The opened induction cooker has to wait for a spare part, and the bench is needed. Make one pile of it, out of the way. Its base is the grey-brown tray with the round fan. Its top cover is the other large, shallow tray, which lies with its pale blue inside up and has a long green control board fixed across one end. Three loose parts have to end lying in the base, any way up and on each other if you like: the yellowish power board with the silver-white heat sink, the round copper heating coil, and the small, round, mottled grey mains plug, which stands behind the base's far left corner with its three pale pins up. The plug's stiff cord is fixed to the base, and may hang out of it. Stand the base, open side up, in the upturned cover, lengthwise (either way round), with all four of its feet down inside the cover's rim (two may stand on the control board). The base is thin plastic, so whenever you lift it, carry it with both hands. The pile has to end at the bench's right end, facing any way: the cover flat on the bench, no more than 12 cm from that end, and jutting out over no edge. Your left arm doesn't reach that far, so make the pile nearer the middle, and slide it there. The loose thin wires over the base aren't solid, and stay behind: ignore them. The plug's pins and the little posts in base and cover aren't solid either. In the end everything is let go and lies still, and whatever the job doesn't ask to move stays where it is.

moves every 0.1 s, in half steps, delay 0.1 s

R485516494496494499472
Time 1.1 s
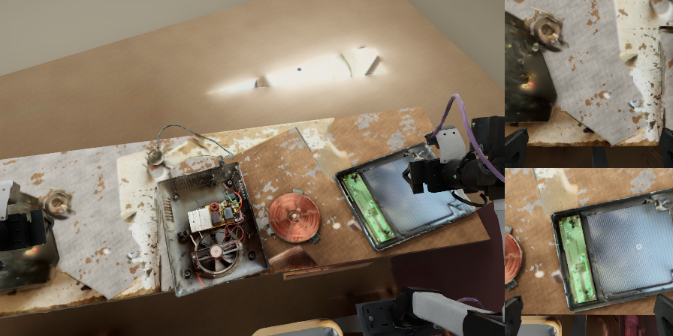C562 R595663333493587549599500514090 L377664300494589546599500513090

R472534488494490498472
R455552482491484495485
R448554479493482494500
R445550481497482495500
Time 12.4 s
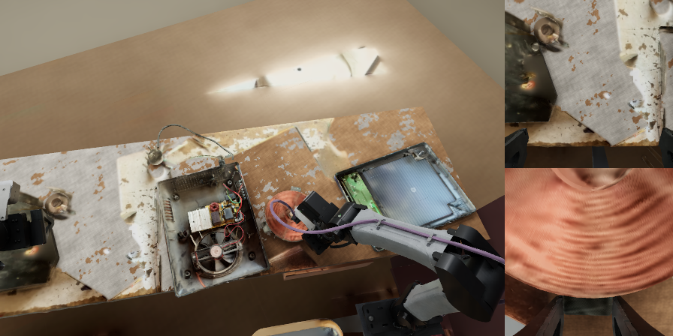C562 R541729311488598514575499566032 L377664300494589546599500513090

R496460499
R492434498
R490414497
R481412495500498500490
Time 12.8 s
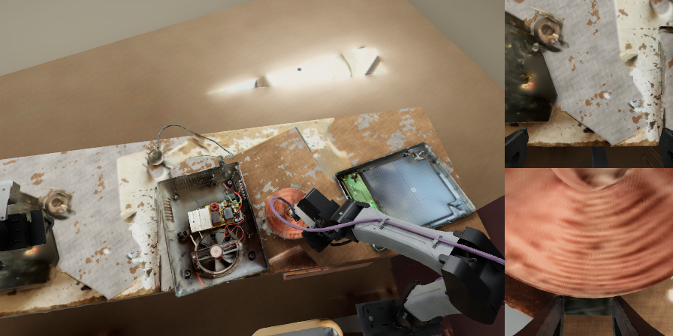C562 R540721313487598515575500566032 L377664300494589546599500513090

R475422487497496497490
R458448478493492494490
R444470476494490492490
R434498478492488492490
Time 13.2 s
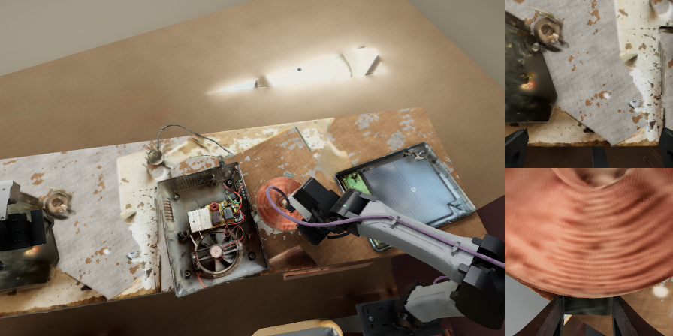C562 R532709313483597517572500570032 L377664300494589546599500513090

R429514480492488490490
R428518482494490490490
R423512487498490493490
R420508489499490496490
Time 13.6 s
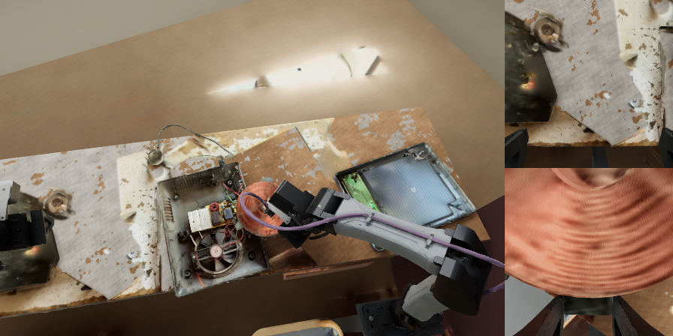C562 R521710311484598514566500575032 L377664300494589546599500513090

R422508491499488496490
R422510491499488496490
R424514492500488494490
R422514489500486494490
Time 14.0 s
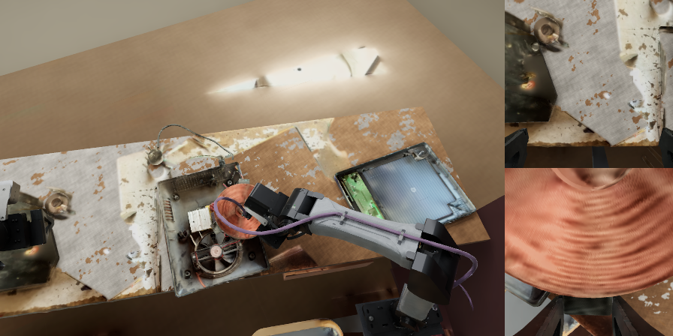C562 R505709310481597513560501580032 L377664300494589546599500513090

R423516487498486493490
R429526487498486493490
R435538488498486491490
R452552487498488491490
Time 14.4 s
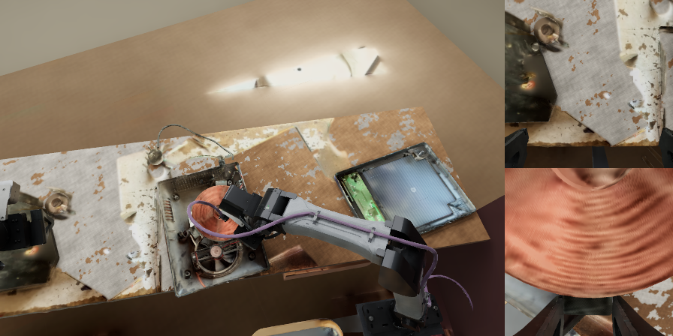C562 R492710310479597512554501584032 L377664300494589546599500513090

R462560486498490491490
R481548486498494493490
R481544493
R478538496
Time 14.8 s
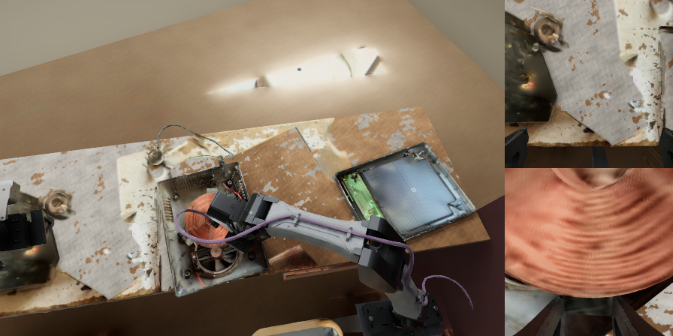C562 R489717308483598510552500586032 L377664300494589546599500513090

R480534497
R485540494
R490544491
R492540490
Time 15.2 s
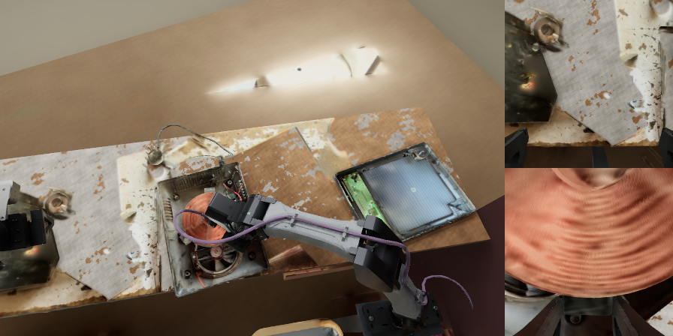C562 R486718310480597512552500586032 L377664300494589546599500513090

R497546489500498494490
R501550488498498493490
R503550488498498491490
R503550488498498491490
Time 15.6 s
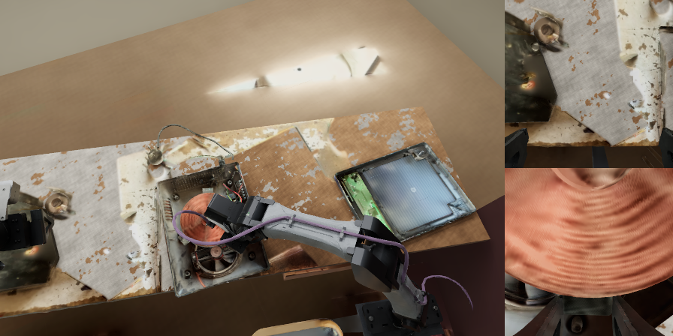C562 R486720309480597512552501586032 L377664300494589546599500513090

R503550488498498493490
R503544488500498494490
R503538488500498494490
R503532488500498494490
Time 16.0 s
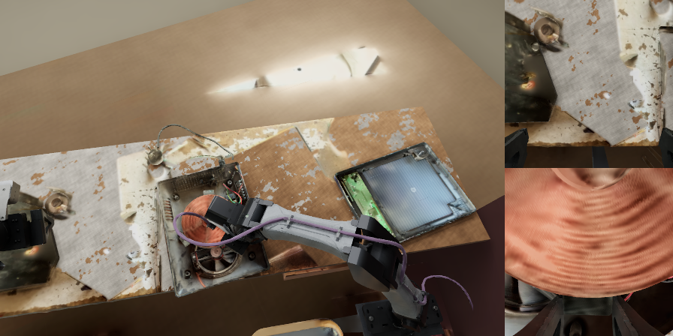C562 R486723309480597511552500586032 L377664300494589546599500513090

R501530490500498494490
R503530488498498493490
R505530489498498493490
R505528491500498494490
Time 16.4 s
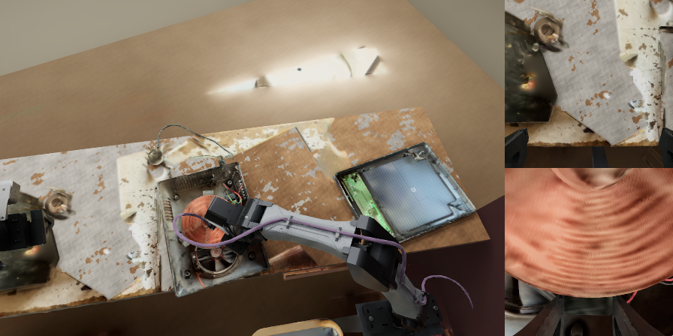C562 R485724309480597511551500586032 L377664300494589546599500513090

R504520493
R502510499
hold
R501496504
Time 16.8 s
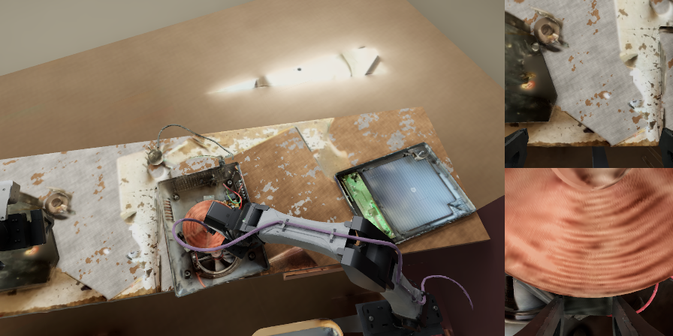C562 R486727308483598511550500586032 L377664300494589546599500513090

R501498502
hold
hold
hold
R501496502
R499496502
R499496502
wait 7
R500496500500500500515
R500496500500500500515
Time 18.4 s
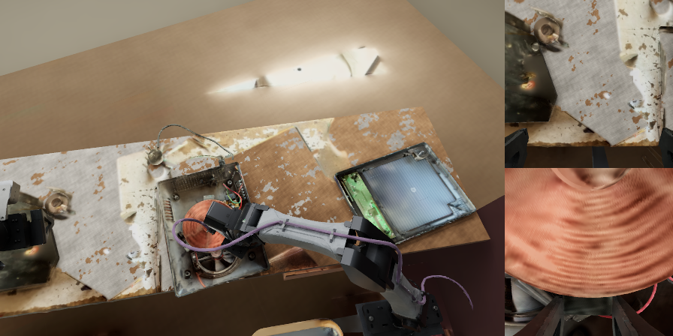C562 R486727308483598511550499586032 L377664300494589546599500513090

R500496500500500500514
R503500497
R507502496
R507502496
